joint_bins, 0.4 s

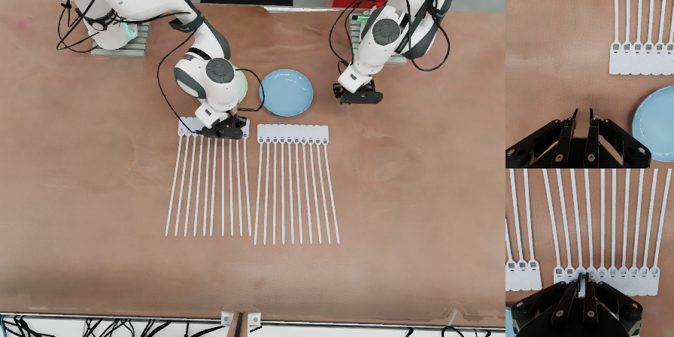R joints 36 34 14 -113 -15 145 62, 389 -62 23, -1 -1 -100, -4 -100 1, 11. L joints -20 -1 -12 -169 -4 167 -29, 269 359 41, -1 0 -100, -1 -100 0, 27. Camera 860 20 1022, -31 1 -95, -2 100 1

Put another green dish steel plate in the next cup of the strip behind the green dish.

128 129 128 128 127 128 128 32 128 128 128 128 128 128 128 77
